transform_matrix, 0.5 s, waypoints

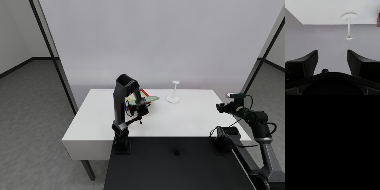R 109 -295 324, 89 4 -46, -4 100 1, 59. L 310 198 167, 88 8 -46, -44 -17 -88, 5. Camera -506 172 833, 81 1 -58, 2 -100 0
right matrix: -0.459 -0.036 0.888 0.109 -0.003 0.999 0.039 -0.295 -0.888 0.015 -0.459 0.324; gripper: 0.059
left matrix: 0.149 -0.443 0.884 0.310 -0.982 -0.170 0.080 0.198 0.115 -0.880 -0.460 0.167; gripper: 0.005

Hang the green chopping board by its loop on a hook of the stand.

right matrix: -0.459 -0.037 0.888 0.109 -0.004 0.999 0.039 -0.295 -0.888 0.015 -0.459 0.324; gripper: 0.060
left matrix: 0.165 -0.466 0.869 0.256 -0.980 -0.175 0.092 0.183 0.109 -0.867 -0.486 0.159; gripper: 0.000
